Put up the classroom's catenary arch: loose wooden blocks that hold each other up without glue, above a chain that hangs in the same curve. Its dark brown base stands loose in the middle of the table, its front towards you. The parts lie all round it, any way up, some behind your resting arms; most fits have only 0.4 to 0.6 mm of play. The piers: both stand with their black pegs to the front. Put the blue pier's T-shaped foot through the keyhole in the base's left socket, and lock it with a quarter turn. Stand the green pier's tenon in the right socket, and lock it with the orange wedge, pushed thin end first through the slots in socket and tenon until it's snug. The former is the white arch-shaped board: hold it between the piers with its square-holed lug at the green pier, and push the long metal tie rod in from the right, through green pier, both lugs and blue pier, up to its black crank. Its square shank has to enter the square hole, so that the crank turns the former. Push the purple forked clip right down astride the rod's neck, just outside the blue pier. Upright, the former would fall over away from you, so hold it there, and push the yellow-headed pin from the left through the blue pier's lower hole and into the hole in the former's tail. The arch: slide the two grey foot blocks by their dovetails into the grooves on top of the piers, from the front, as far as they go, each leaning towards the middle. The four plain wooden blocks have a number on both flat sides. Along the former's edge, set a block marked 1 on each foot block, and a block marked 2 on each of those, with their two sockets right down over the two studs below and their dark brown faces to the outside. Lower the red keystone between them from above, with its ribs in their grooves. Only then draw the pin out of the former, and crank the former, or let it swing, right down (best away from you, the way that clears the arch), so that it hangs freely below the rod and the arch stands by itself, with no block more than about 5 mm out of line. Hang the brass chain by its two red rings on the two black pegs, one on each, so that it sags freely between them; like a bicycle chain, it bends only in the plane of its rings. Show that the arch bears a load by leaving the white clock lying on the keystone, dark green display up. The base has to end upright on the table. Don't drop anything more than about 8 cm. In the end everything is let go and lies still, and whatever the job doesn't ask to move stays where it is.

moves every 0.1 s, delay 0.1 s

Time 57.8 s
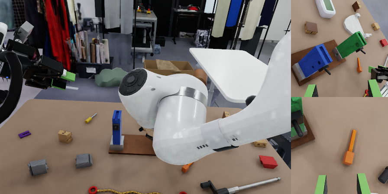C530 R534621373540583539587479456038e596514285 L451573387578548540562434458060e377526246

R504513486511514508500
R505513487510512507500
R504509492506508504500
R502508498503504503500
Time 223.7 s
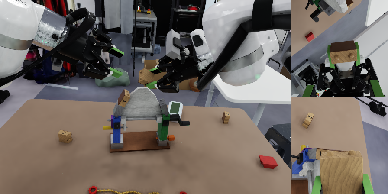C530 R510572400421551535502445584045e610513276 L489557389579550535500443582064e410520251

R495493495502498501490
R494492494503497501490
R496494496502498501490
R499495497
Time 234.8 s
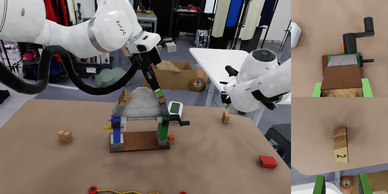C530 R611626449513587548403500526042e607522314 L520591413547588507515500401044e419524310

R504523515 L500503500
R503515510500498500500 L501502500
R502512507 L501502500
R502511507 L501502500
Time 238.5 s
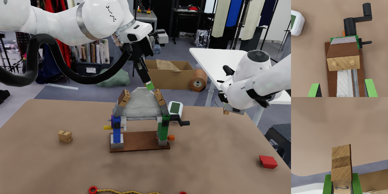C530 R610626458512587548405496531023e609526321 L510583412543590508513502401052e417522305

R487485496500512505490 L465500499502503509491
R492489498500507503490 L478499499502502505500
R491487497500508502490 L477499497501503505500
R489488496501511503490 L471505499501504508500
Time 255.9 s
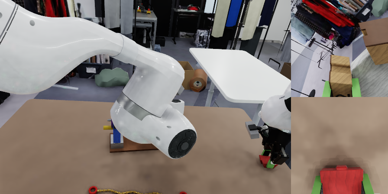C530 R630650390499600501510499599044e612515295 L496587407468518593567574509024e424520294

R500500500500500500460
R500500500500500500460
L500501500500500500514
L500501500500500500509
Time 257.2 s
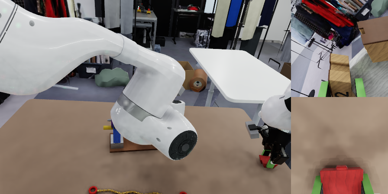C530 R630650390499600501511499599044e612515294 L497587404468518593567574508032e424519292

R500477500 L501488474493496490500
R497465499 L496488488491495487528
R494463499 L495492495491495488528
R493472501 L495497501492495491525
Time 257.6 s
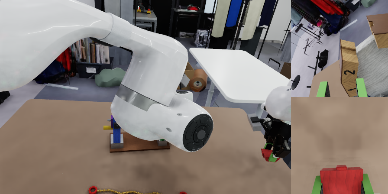C530 R629640391499600502511498599044e613514288 L498582396467531589577564506039e421518286

R487475504499499501490 L495495501494495491516
R482475505498499502490 L496494499494495490506
R476471506498499503490 L494494500494496489500
R486482503 L496495501496498494500
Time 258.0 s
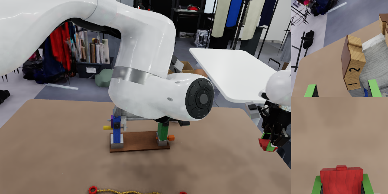C530 R623629393497600501510500600044e614514284 L496580396465544583584553507060e419517284

R485486504500499501490 L496497501496497494500
R480483506500498501490 L497498500495495491500
R471475509 L495493502494495489500
R483483504 L496495501496498494500
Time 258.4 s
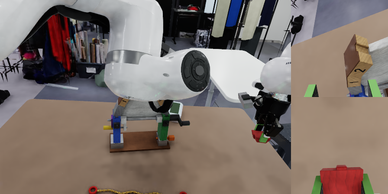C530 R615621395496600501508500600044e613513282 L494579396466553578590543509060e417517283

R485487503499498501490 L496497500496498493500
R479485505 L496497501496496490500
R469477509500497501490 L494492504495495489500
R481485506 L496494502497497494500
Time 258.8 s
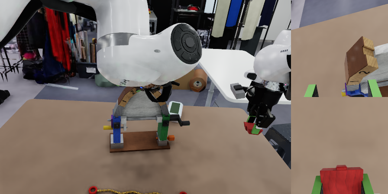C530 R606614398494600500505500600044e613513282 L492577397469562573594533512060e416516281

R484489504499499500490 L498497500497497493500
R479486504499498500490 L496497501496496490500
R468479507500497499490 L493493503495496488500
R481487504 L496495502497498493500
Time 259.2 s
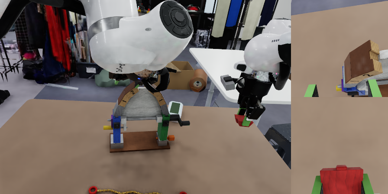C530 R596608400494600500502500600044e611513284 L491575398473569567596522516060e414516280

R485490503 L497497500497498493500
R479487504500499500490 L497496501497496490500
R467480505500498500490 L493492504496495488500
R480488503 L495494502498498493500
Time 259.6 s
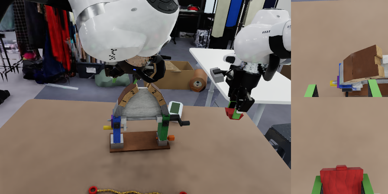C530 R586602402495600501500499600044e609513285 L489573399479575563597510520060e412516279

R484491503499499499490 L497497500497498493500
R477488504500498499490 L496496500497497490500
R465481504 L492492503496496488500
R480488502 L495495501498498492500
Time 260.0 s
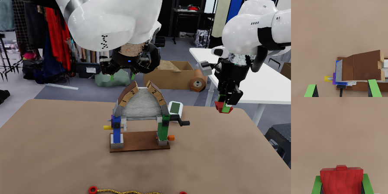C530 R576597404496600501497499600044e607514287 L487571400486580558597499525060e410516277

R484491503499499500490 L497497500498498492500
R477488503499498500490 L496496500498497490500
R465483503500498499490 L491492502497496488500
R480489502 L494495500498498493500
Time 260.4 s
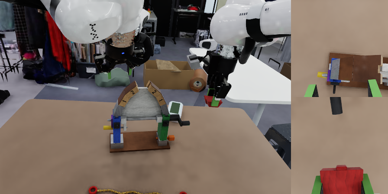C530 R566593405496600500495499600044e604514290 L485569400494583555594487530060e408515275

R484491502500499499490 L496496499498498492500
R478488503 L495494500497497489500
R465483503500498499490 L490491501497497487500
R479490502 L493495500498498493500
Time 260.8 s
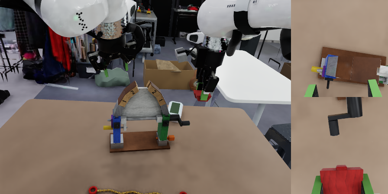C530 R555588406496600501494499600044e601515293 L482567401503586551590475535060e406515273

R484491502 L496496498498499493500
R478488502500499499490 L494494499498497489500
R465484502 L488490500497497487500
R479491502 L492495498498499492500
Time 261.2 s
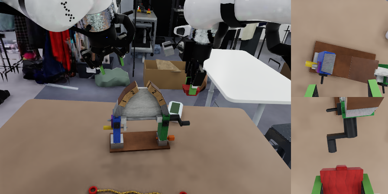C530 R545583407497600501492499600044e598516297 L479565401513586549585465540060e403516271

R484491503500499499490 L496495497498499492500
R478488502500498499490 L493493497498497489500
R465484501 L485490497498496487500
R480491502 L490493497499498492500
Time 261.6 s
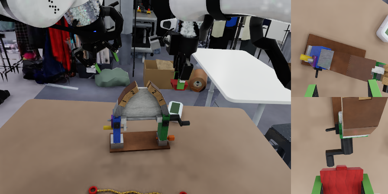C530 R534579408497600501490499599044e594518301 L476562400523586546578455545060e400516268

R483491504500499499490 L493494496499499492500
R477488502 L490491496498498489500
R465485502500498498490 L481488494497497487500
R480492502 L488492494498499493500
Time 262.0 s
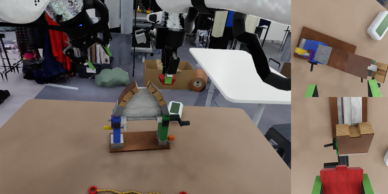C530 R523575409498600501488499599044e589521307 L471559399533583545569446549060e396517264

R482493504 L492494494498499493500
R479492502500499500490 L490492495498498490500
R472491501 L483490495499498490500
R479494502500499499490 L487492493499499492500
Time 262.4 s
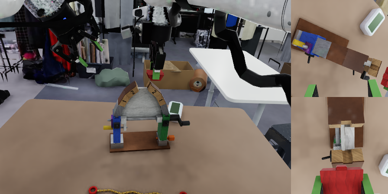C530 R513573410498600501487499599044e583526313 L465555397542580543561440553060e392518260

R491494503 L496495496499499495500
R494500500 L494496498499499495500
R495506499 L492495497499499495500
R495509500 L492495495499499495500
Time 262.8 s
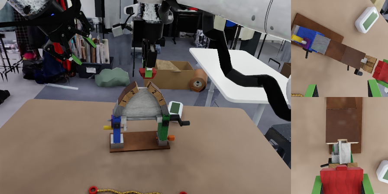C530 R508572410499600500486499599044e579530316 L462553395547577542555437555060e388519257

R496507502 L495495496499499496500
R497504501 L496496497500500497500
R497504501 L495496497500500497500
R497505500 L495496497499499496500
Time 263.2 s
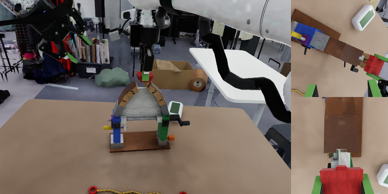C530 R506576411499600500486500599044e578530317 L460552394550576542551435556060e387520256

R497505501 L495497497499499496500
R499502500 L498498499
hold
hold
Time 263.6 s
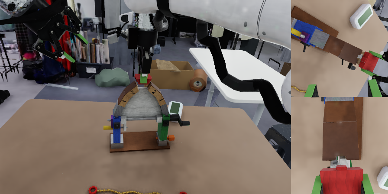C530 R505577411499600500486499599044e577531317 L458551394553574542548434557060e385521255

hold
hold
hold
hold
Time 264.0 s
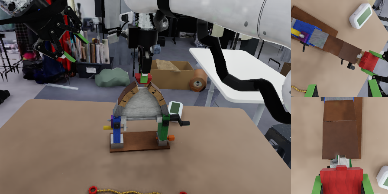C530 R505577411499600501486499599044e577530317 L459551394553574542548433557060e385521255

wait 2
R500503501500500499490
R500507501
R500508500
R500507501
R500505500
R500505500
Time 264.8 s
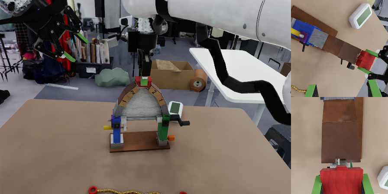C530 R506580411500600501486499599044e578530316 L459551394553574542548433557060e385521254

R500504500
R500503500
R500503501
R500504501
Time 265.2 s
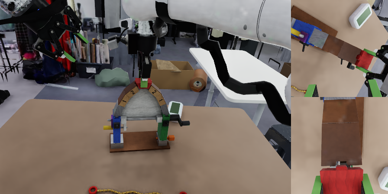C530 R506582411500600501486499599044e578530316 L459551394553574542548433557060e385521254

R500502501
hold
hold
hold
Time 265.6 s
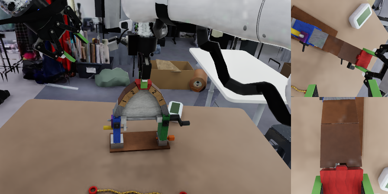C530 R506582411500600501486499599044e578530316 L459551394553574542548433557060e385521254

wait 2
R499501500
R499503500
R499503500
R500503500
hold
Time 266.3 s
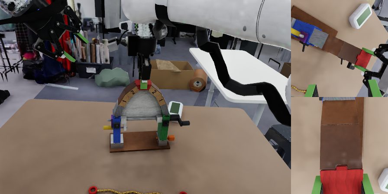C530 R505583411500600501486499599044e578530316 L459551394553574542548433557060e385521254

hold
hold
hold
R500500500500500500514
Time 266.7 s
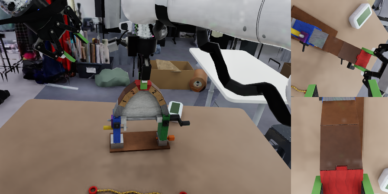C530 R505583411500600501486499599044e578530316 L459551394553574542548433557060e385521254

R500500500500500500509
R500500500500500500509
hold
hold
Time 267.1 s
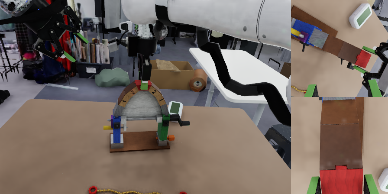C530 R506583411500600501486499599053e578530316 L459551394553574542548433557060e385521254

hold
R500489500 L503493507501504503476
R500478500 L506487515501507505476
R508469502498501502500 L512484525500509507478
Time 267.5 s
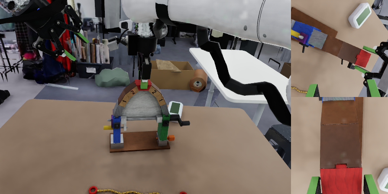C530 R506581411500600501486499599053e578530316 L459549395553574541551433554052e386520257

R515470505496503505500 L516486529501510508488
R515480507497503506500 L513489521501508506500
R517488506497503507507 L514502517500507504500
R519494504496504508507 L517514517500508505500
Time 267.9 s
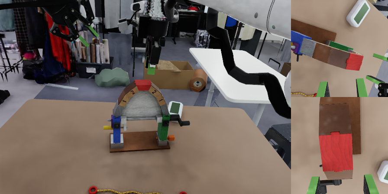C530 R511570413493600498490501599054e581530318 L465545404551578536563438546035e393516270

R526492509495505510505 L525520523501508505500
R517495506497503507500 L517510516501505503500
R514497504497503507500 L511512509501506502500
R518498505496505509500 L511520506501509504500
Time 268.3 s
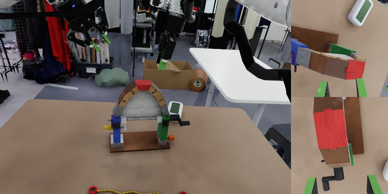C530 R520567416481598493495506600060e587527317 L472551411550581532571441538035e399516279

R527495509495506510500 L517527510500508505500
R529496509495505511500 L514524510501510505500
R525498508494505511500 L505518504502513505500
R523499508496504510500 L500513500501511504500
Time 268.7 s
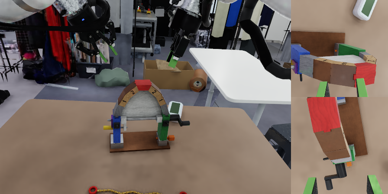C530 R530566419467594489503513599060e593525316 L477561414548584526580446526035e402516285

R525497508495505510500 L502514500501511504500
R524497506494506512500 L502516499502514505500
R522497507496505510500 L500513500501510504500
R521498505497503509500 L499513500502511504500
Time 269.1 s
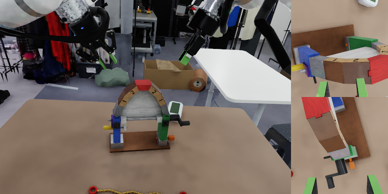C530 R541565423451586486508520598060e598524317 L477568413546586520587451510035e404516287

R512497502496504508500 L499514497503516505500
R520498506495505510500 L496519496503518505500
R524498506495505510500 L496519497503517504500
R516498504495504510500 L496517495504517503500
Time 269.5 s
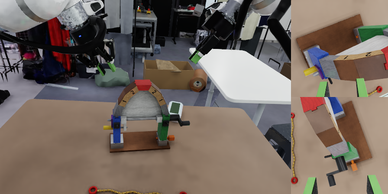C530 R550564425440578485512527595060e602524317 L476574412545588514589457487035e405516289

R514498504496504509500 L496516495504518503500
R514499504496504509500 L495516495505518503500
R512499503496504509500 L494516495505517503500
R508499501496504508500 L494516495506517502500
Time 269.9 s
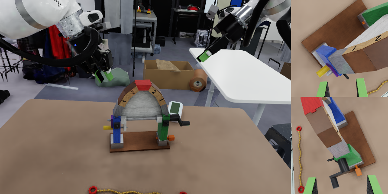C530 R556563427429569485515535593060e606524318 L473581410543590508584463461035e405516290

R510499501497504508500 L493516494507517501500
R507498500497504508500 L494515494507517501500
R506499499497503508500 L494515493507516501500
R504500499497503507500 L494515494508516501500
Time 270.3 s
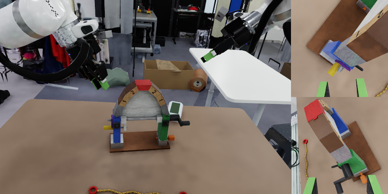C530 R560563428421559487516541590060e608524317 L470587408543590506572470437035e404516289

R504499499497503506500 L493516494508516500500
R504499499498503505500 L493516493508516500500
R503498499498502505500 L494515494509516500500
R502499499498502505500 L495515494510516500500
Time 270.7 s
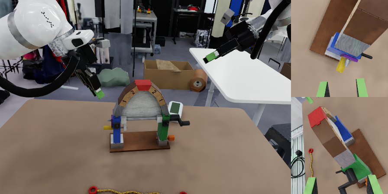C530 R561563427416552488516546587060e609523316 L467594405544590507554479418035e402516287

R502500499498502504500 L494517494510516499500
R502500499499501503500 L494518495510516499500
R501499499499501503500 L495517495510515500500
R501499499499501503500 L496517494510515500500
